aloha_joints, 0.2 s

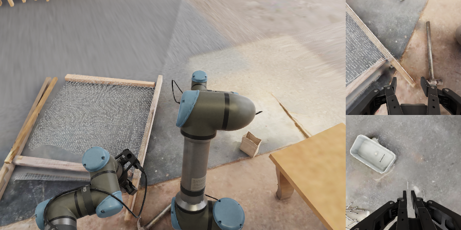R joints 62 -63 103 -130 -91 -157, 585 -412 41, 0 1 -100, 78 63 0, 14. L joints -92 -55 -138 -71 78 67, 259 50 192, 9 -25 -96, -94 -35 0, 60. Camera -186 41 1107, 60 -24 -76, -37 -93 0
[-1.599, -0.958, -2.409, -1.238, 1.356, 1.174, 0.68, 1.087, -1.105, 1.799, -2.277, -1.592, -2.735, 0.16]

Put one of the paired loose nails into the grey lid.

[-1.599, -0.958, -2.409, -1.238, 1.356, 1.174, 0.69, 1.089, -1.100, 1.800, -2.282, -1.592, -2.734, 0.17]
